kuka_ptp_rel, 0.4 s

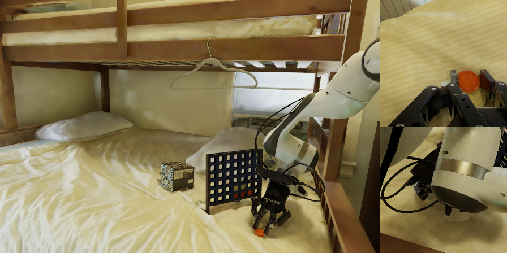R joints -31 42 6 -109 43 115 36, 517 -63 101, -4 76 -65, 100 0 -6, 35. Camera 189 596 572, 71 -68 -19, -69 -72 4

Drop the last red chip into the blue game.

PTP_REL {A1 0.13, A2 0.27, A3 -0.22, A4 0.37, A5 0.00, A6 -0.54, A7 0.01}
GRIP(0.0)
